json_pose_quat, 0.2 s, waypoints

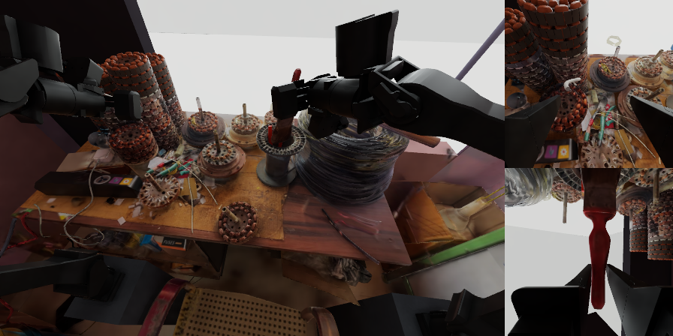R 392 -40 356, 83 43 -37, -47 88 -3, 15. L 353 399 301, 79 0 -62, 0 -100 1, 86. Camera -34 17 569, 64 7 -76, 11 -99 0
{"right": {"position": [0.392, -0.040, 0.356], "rotation": [0.549, -0.211, 0.799, 0.124], "gripper": 0.015}, "left": {"position": [0.353, 0.399, 0.301], "rotation": [0.002, 0.900, 0.003, 0.436], "gripper": 0.086}}

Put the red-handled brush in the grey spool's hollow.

{"right": {"position": [0.404, -0.032, 0.315], "rotation": [0.522, -0.218, 0.816, 0.114], "gripper": 0.000}, "left": {"position": [0.353, 0.399, 0.302]}}
